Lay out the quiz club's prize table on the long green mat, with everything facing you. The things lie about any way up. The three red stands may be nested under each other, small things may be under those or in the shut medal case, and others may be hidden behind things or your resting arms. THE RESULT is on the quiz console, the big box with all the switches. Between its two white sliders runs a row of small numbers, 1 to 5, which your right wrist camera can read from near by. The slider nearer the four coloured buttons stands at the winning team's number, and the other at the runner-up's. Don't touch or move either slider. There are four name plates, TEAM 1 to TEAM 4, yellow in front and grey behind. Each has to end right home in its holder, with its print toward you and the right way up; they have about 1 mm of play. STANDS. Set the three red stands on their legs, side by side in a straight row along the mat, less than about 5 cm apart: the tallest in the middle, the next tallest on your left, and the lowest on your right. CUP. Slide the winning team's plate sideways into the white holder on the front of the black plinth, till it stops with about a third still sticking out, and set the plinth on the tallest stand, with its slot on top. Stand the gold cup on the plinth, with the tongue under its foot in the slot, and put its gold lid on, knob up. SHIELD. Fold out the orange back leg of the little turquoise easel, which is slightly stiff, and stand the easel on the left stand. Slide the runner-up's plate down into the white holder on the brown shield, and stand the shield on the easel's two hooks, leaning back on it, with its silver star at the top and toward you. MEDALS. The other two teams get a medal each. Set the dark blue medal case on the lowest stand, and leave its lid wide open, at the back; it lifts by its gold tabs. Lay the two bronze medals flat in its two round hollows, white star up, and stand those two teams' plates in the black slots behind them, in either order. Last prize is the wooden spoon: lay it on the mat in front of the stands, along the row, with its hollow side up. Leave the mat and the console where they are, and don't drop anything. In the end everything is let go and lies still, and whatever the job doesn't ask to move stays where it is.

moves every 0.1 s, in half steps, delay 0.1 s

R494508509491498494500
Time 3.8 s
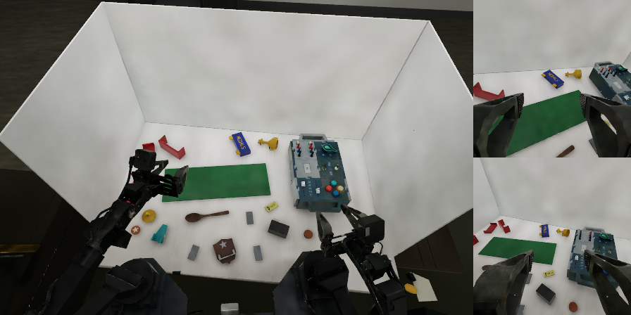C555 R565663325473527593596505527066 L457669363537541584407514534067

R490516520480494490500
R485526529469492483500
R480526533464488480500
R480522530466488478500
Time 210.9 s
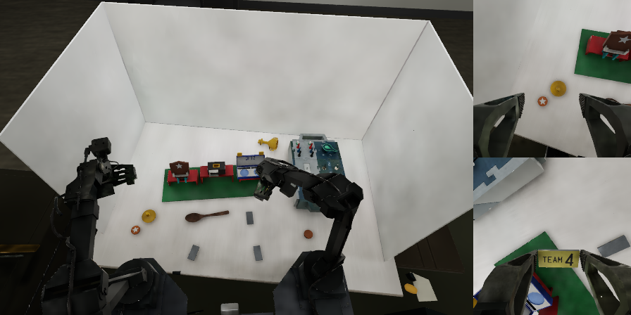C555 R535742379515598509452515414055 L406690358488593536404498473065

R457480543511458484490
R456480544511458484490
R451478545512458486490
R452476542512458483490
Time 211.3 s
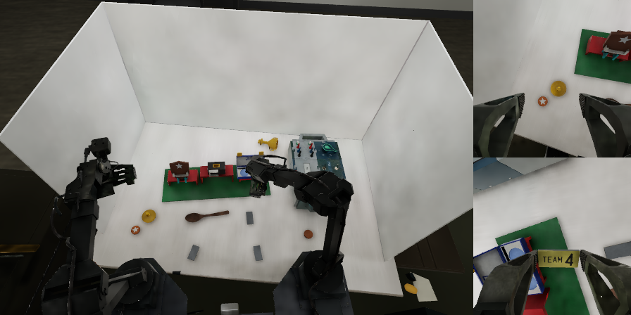C555 R529740384521596518477523405055 L406690358488593536404498473065

R448476540512458483490
R445476540512458483490
R442474539512460483490
R442474539514460482490
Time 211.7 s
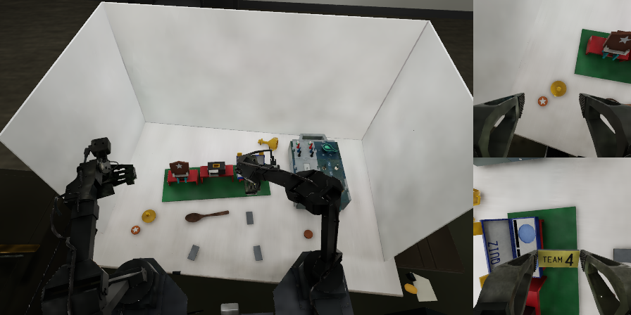C555 R522738390526592528504528404055 L406690358488593536404498473065

R438472540515460483490
R435472537515458483490
R431470535515460481490
R428466535515460481490
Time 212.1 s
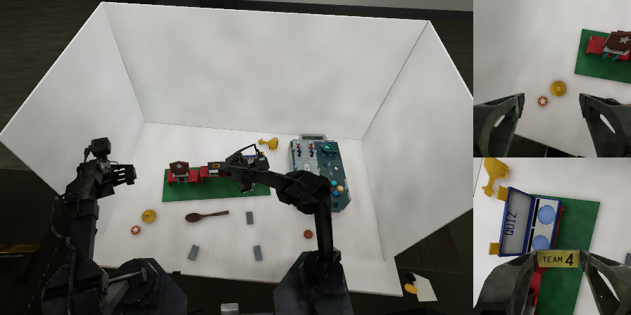C555 R513736395529587540530532410055 L406690358488593536404498473065

R426466532517460482490
R425464530517460482490
R424464526518462481490
R421460525518462481490
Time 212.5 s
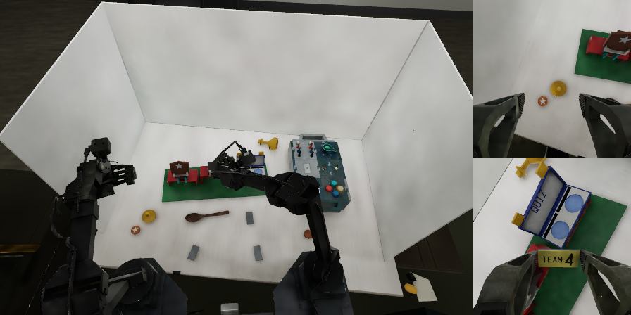C555 R503733398528580552554532422055 L406690358488593536404498473065

R416460522521462481490
R413458519521462481490
R411456515521462481490
R411456513521464481490
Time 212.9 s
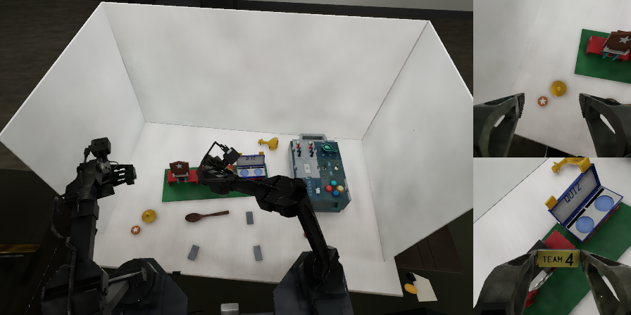C555 R491730401526571565574529439055 L406690358488593536404498473065

R408454508523464480490
R405452505524464482490
R402450500524464482490
R404450496525466481490
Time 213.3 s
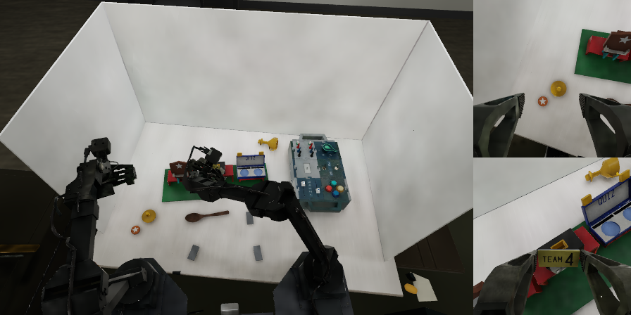C555 R477727401520561577589522459055 L406690358488593536404498473065

R432458497518478491490
R431456495520478493490
R422454494521474489490
R436458496518480491490
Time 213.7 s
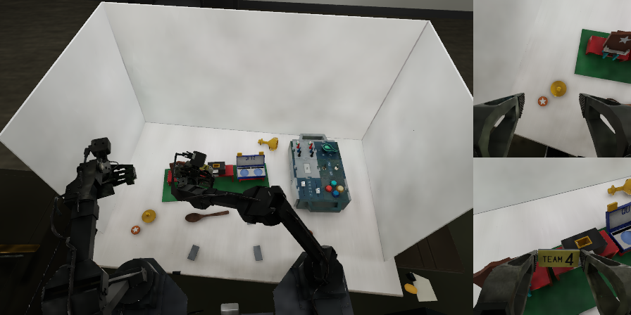C555 R466724400513552584596515476055 L406690358488593536404498473065

R428458485521478491490
R418456482524476489490
R433458488520480493490
R427464483521480491490
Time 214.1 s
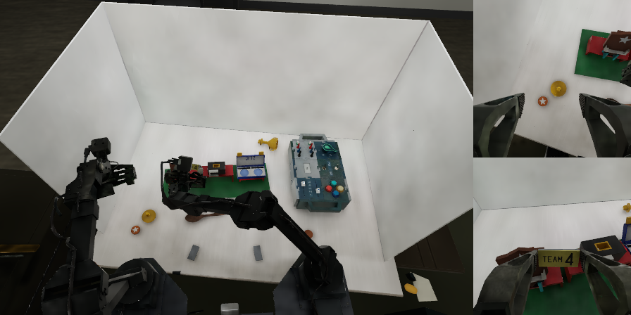C555 R456722397506543590599507490055 L406690358488593536404498473065

R425468484524478492490
R433472486521482494490
R451486495514488499490
R469494506510492503490
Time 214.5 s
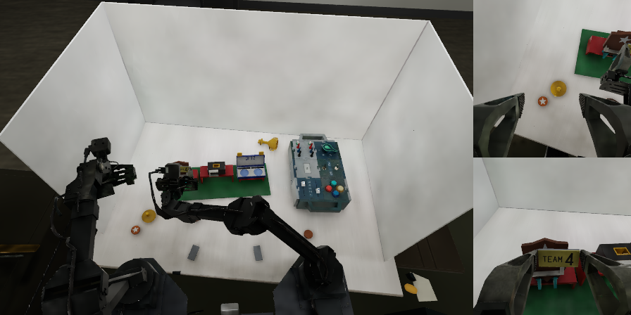C555 R446723395499534594600500501055 L406690358488593536404498473065

R481498515506496505490
R481494515506498508490
R485490517506500508490
R487484515506500508490
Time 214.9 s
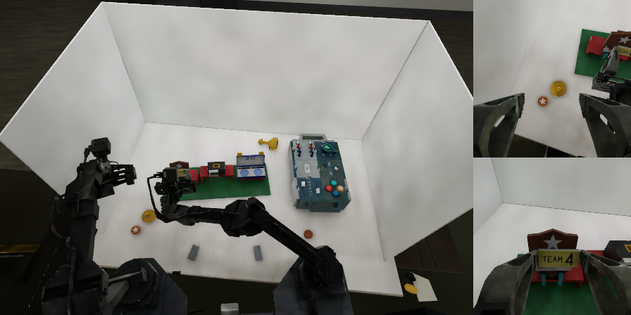C555 R444729395497533594600497504055 L406690358488593536404498473065

R485482514506500508490
R487480515506500508490
R487482513504498509490
R488480514504498509490
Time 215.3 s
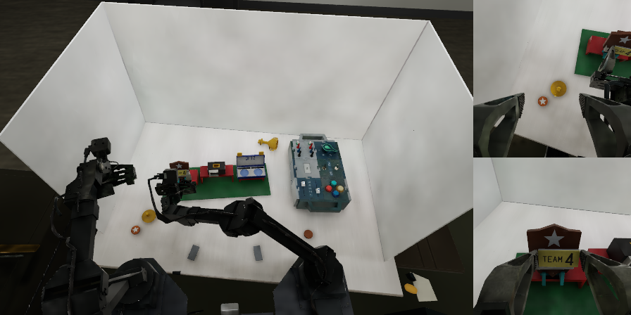C555 R444732396497532595600497504055 L406690358488593536404498473065

R489474511505500506490
R489472509505500506490
R489466509505500506490
R489464509505500506490
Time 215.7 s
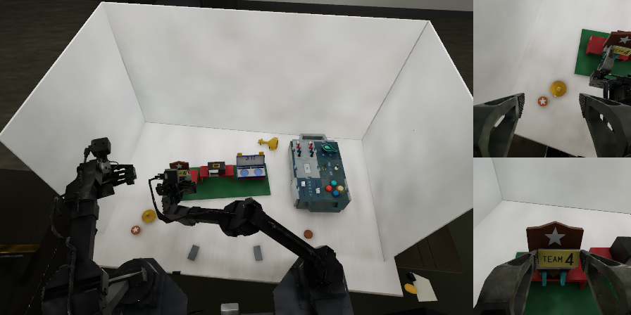C555 R444733397496532595600497505055 L406690358488593536404498473065

R489466509503500508490
R489464509504500509490
R491468504505500506490
R495474506
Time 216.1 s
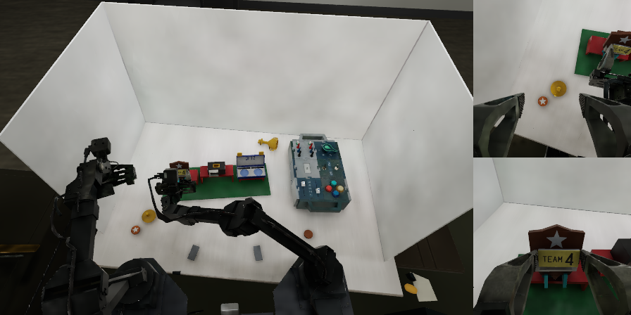C555 R443732397496531595600498505055 L406690358488593536404498473065

R497480502
R498484501
R498488501
R498486501
